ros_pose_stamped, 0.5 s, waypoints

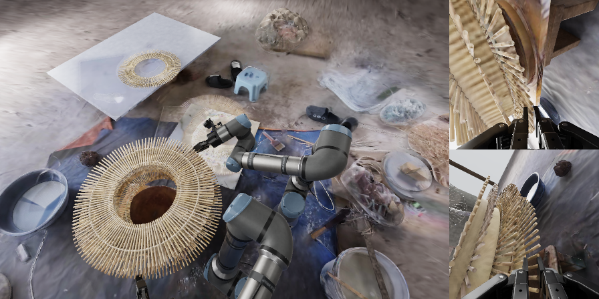R 535 -106 394, 53 75 -39, 15 -54 -83, 15. L 356 412 397, 83 -38 -41, -18 52 -84, 11. Camera 73 271 1284, 31 -46 -83, -83 -55 -1
right_pose: {position: {x: 0.5352, y: -0.1059, z: 0.3937}, orientation: {x: -0.830, y: 0.069, z: -0.281, w: 0.477}}
right_gripper: {position: 0.0153}
left_pose: {position: {x: 0.3555, y: 0.4120, z: 0.3969}, orientation: {x: -0.302, y: 0.784, z: -0.386, w: 0.380}}
left_gripper: {position: 0.0108}

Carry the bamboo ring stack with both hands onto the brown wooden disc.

right_pose: {position: {x: 0.5259, y: -0.0774, z: 0.3814}, orientation: {x: -0.828, y: 0.065, z: -0.283, w: 0.479}}
right_gripper: {position: 0.0000}
left_pose: {position: {x: 0.3446, y: 0.4380, z: 0.3823}, orientation: {x: -0.307, y: 0.782, z: -0.389, w: 0.378}}
left_gripper: {position: 0.0000}
